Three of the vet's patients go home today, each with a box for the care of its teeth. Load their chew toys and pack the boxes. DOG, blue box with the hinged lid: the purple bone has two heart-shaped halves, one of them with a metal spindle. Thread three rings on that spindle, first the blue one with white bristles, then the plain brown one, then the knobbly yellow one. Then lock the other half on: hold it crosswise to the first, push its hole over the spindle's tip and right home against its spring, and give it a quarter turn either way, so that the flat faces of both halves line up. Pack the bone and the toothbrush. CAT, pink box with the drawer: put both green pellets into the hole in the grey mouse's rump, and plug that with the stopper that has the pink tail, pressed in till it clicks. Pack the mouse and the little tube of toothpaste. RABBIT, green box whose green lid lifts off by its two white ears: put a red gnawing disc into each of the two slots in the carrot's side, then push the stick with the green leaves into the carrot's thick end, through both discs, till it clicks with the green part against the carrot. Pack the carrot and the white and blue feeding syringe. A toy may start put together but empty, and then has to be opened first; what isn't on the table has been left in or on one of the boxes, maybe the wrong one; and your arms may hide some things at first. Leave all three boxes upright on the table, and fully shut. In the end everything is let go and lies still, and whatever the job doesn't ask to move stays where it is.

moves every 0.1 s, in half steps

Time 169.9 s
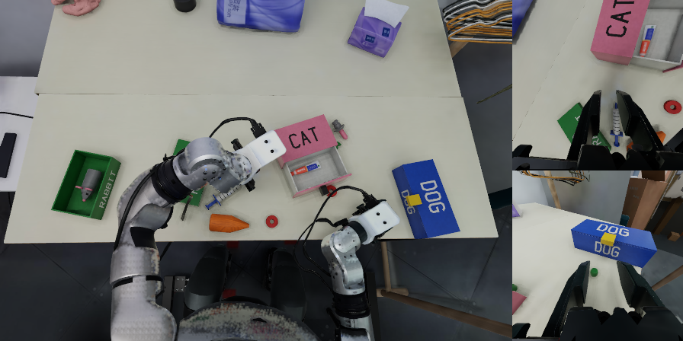C574 R587659277582533547552494415038e556646208 L506647299529587541557519420023e459611268

R479478512504472500500 L446496488495488491505
R475482511504468500500 L425498490497484492500e420484472
R476482513506474501500 L455494488497490492500e439474479
R474482514505474503500 L458498487497490492500
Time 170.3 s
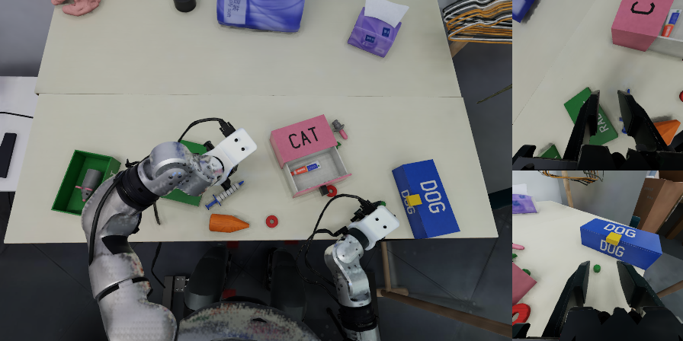C574 R584658277574535557563493423038e559644204 L493646299526586544564518426026e448609263

R473482512504470502500 L455502484493490490500
R471484511502466501500 L430500490495484491500
R475484511504474502500 L454494494497490492500
R474484512505474503500 L453492498499488493505e459478466
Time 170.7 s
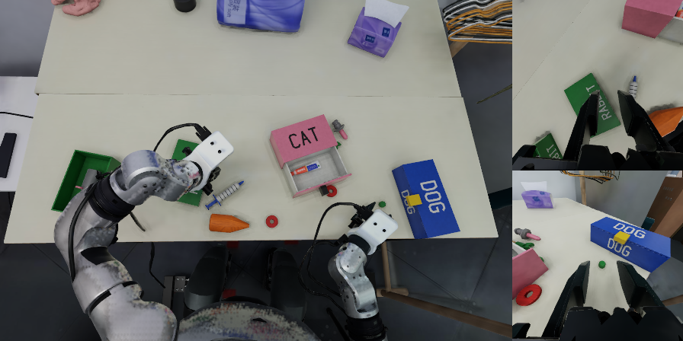C574 R581658276565537567574492433038e562642200 L483647297526587542570513430027e439608258

R473484510504472502500 L438494500499486493505e456474458
R472482509504468502500 L422502497499482493500
R475482511505476503500 L452502495499488493500
R478482510505476503500 L450492503502486492500
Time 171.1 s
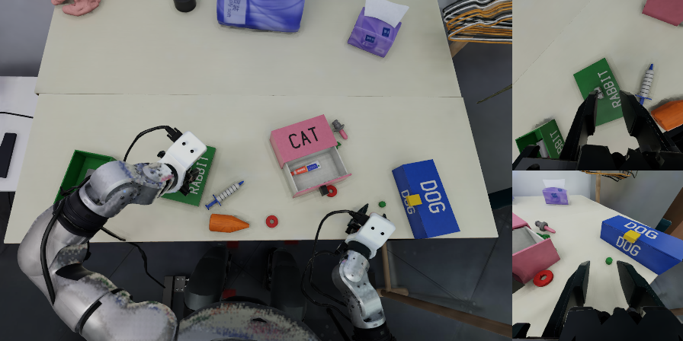C574 R577659276554539574583492444038e565639196 L472648296524587543577510437030e432604250

R477482507504472502500 L439492503502484492500
R475480506502468501500 L420496503500480496500
R478478510505476503500 L447492504503488495500
R478480510505476503495 L447490506503488495505
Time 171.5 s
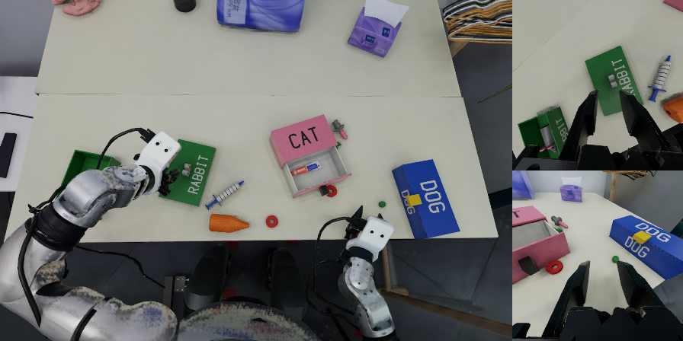C574 R574659276542542580590492457037e568636193 L460648295522587544582508443031e428600243

R477482507504474502495 L432492504501484494505
R475480506504470502500 L417494504501480494500
R478480510505476503500 L442492506503486495500
R478480510505476503500 L443490509504486495500
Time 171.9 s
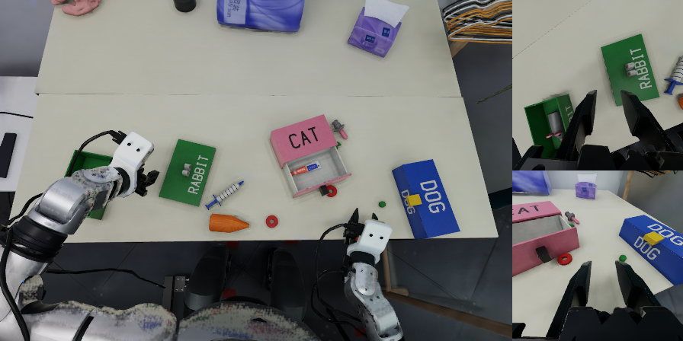C574 R570659275530544584595492470034e570632191 L449649294520588544587505451034e426594237

R475482511505472503500 L432490508503482495500
R472482509504468502500 L410494505502478496500
R478482510505478503500 L436494506502484496500
R476486513503478503500 L435498503502484496500
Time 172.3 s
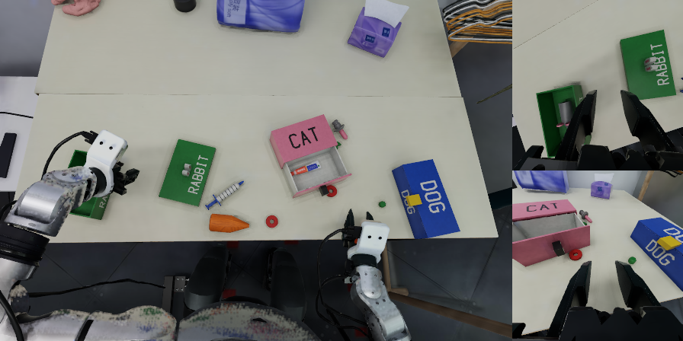C574 R566659275517546587599493484034e573629191 L438649294518587546591503459034e426590234

R470488517501474503500 L427500501502482496500
R467488520499468502500 L406506499501478498500
R475490517501476503500 L430500503502484501500
R471494515499476502500 L431506501502484501500
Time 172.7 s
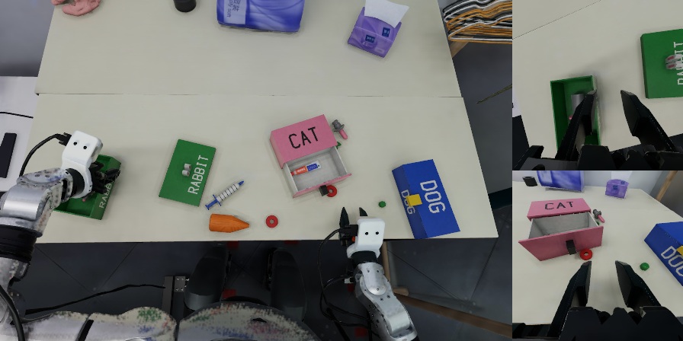C574 R562659277504548588600495498034e575627192 L427650294515587547595501468034e426590233

R468494516498474504500 L433516498498484499500
R467492518499472502500 L428516498500484500500
R474492514499478502500 L440512497500486500500
R474492514499476502500 L448506498502488501500
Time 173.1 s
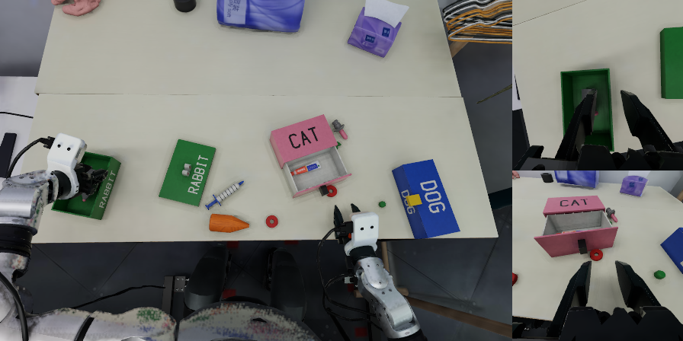C574 R558660278492551586599496512034e577627195 L419653294514587547597499474034e426593234

R471492515499476502500 L453506496499490502500
R474494514499476502500 L458504496499490502500
R476494513501480503500 L461502498499492502500
R482492511501482503500 L467502496499492502500
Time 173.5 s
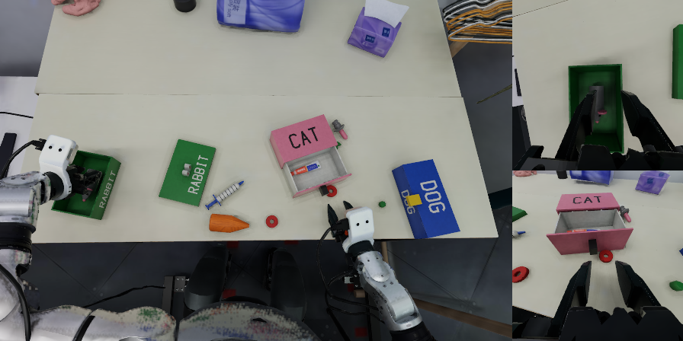C574 R554661280481553583597499523034e578626198 L414655294513587547597498477034e425596235

R486488511502488501500 L473498496501494503500
R486488511502488501500 L473498496501492503500
R483488512502484501500 L473500496499494502500
R481488513502482501500 L469502495499492502500
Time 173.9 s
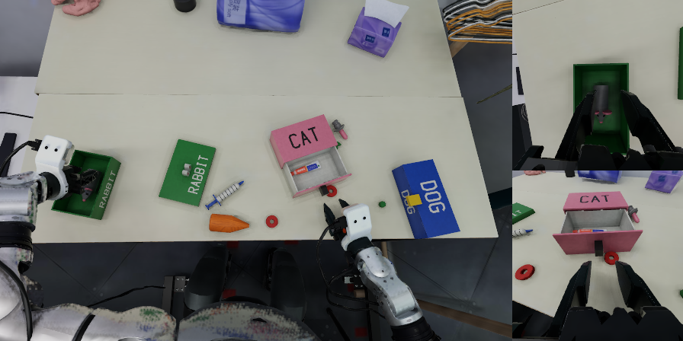C574 R551661280475554580596501529034e578626200 L412656294513587547598498478034e425597236

R486488511503486499500 L474500495499494502500
R492488507504492500500 L480498495499494502500
R497486507504496500500 L485496495
R498484508505496498500 L486496496
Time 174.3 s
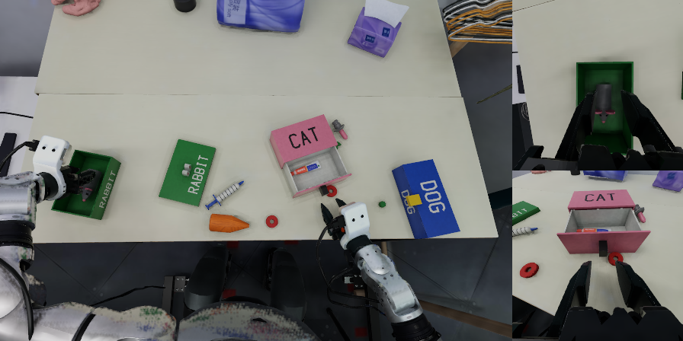C574 R550662280472555579595502532034e579626201 L411656294512587547598498479034e425598236

R500484509505496498500 L486496496
R500484509507496499500 L486496496
R498486508506498501500 L489496495
R501490507 L493496497
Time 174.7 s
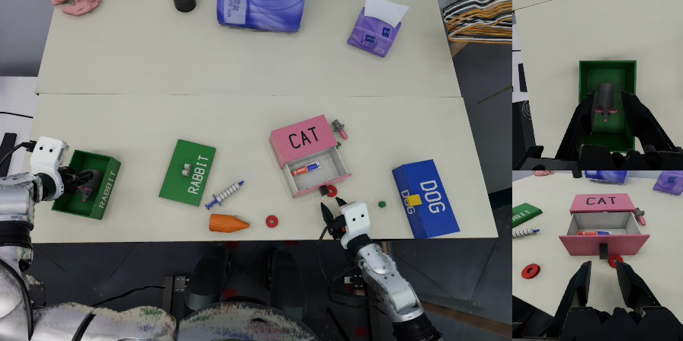C574 R550661281471554579594501534034e579625201 L409656294511588547598498481034e425598236

R502494505 L496498498
R501494503
hold
hold
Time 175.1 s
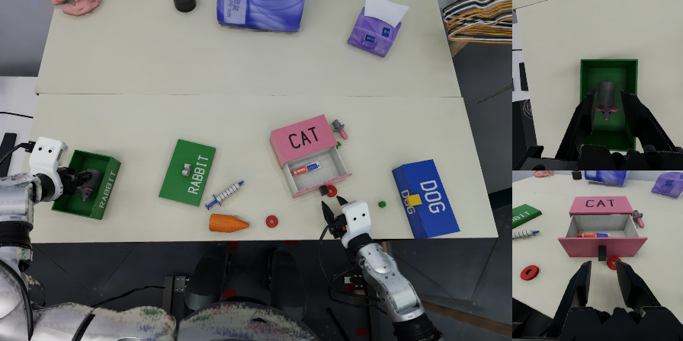C574 R550660282471553580594500534034e579625202 L409656293510588547598498481034e425598236

hold
hold
R497506507 L499510502502500501508
R493512515 L499522502502500501508
R493516521 L500534504
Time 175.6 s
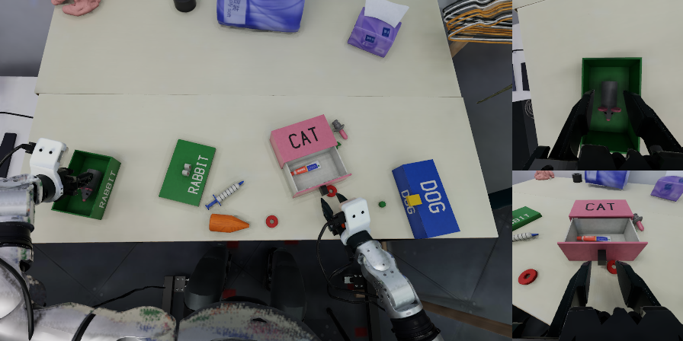C574 R550660284471551581594500534034e578626203 L408658294509587548598500481041e425599236

R492522516 L504538506
R492520512 L501538503
R494518508 L499528502
R494516508 L499522502
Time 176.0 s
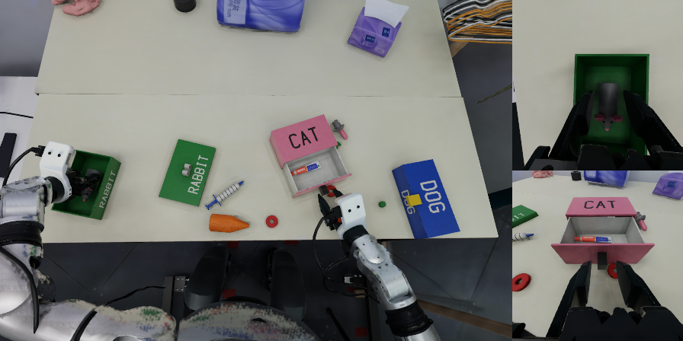C574 R549662286471552581594500534034e577629206 L409663294511587548598498482042e426603237

R494514508 L501522503
R492512507 L503522503
R492512507 L501520503
R494510504 L502514501
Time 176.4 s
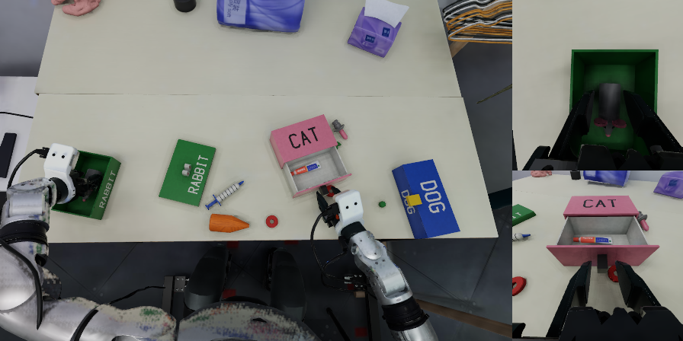C574 R548663288471552580594500533034e577630208 L409666294510587548598498482042e426605238

R494510504 L502512501
R493510506 L504514502
R493508506 L504514502
R495508502 L504508502
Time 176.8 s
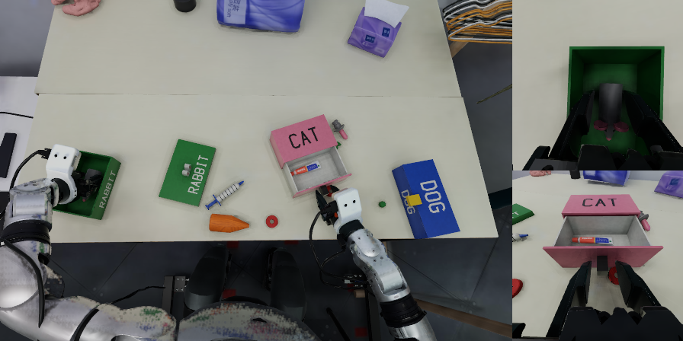C574 R548664289472552580594500533034e576630208 L409668295510587548598498482042e426606238

R496506500498498499485 L504504502500502500493
R496504500498498499485 L504504500498502499493
R496504500499498502492 L504504500
R496504498 L504506500
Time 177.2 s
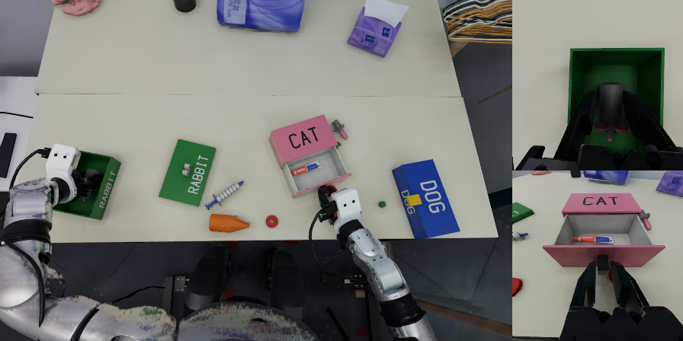C574 R548664289471553580594500534019e576630209 L409668295510587548598499482036e426606238

R496502500 L503506497
L503502499
R498500499500500500480 L502502501500500500464
R500500500500500500480 L502502501500500500464
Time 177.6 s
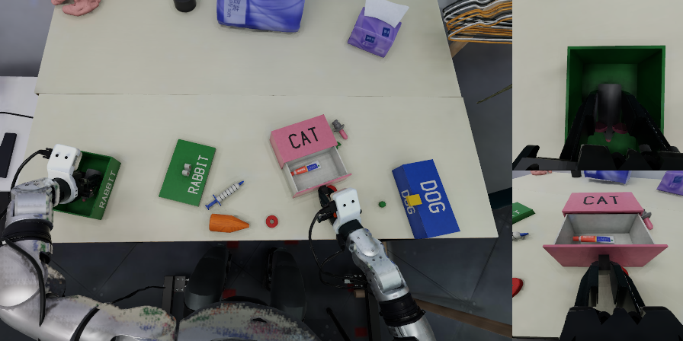C574 R547664289471553580594500534014e576631209 L409668295510587548598498481030e426606238

R500500500500500500487 L502500501500500500471
R500500500500500500487 L502500501500500500471
R500500500500500500487 L502500501500500500471
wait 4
R496500500 L501490498
R491500500500502500490 L501478498
R478500499500506500490 L501460498
